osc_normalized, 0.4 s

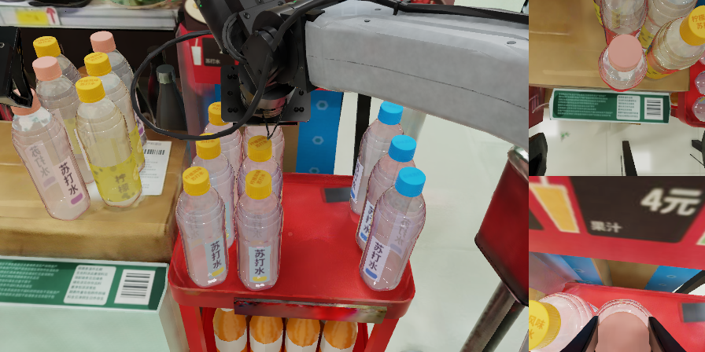R 405 -7 204, 70 2 -71, 2 -100 0, 30. L 281 278 306, 47 -1 -88, 1 -100 1, 98. Camera -85 1 551, 72 -2 -70, -1 -100 1

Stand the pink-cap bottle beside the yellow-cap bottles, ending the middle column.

[-0.041, -0.019, -0.110, -0.041, 0.094, 0.017, 0.64, 0.000, 0.000, 0.000, 0.000, 0.000, 0.000, -1.00]
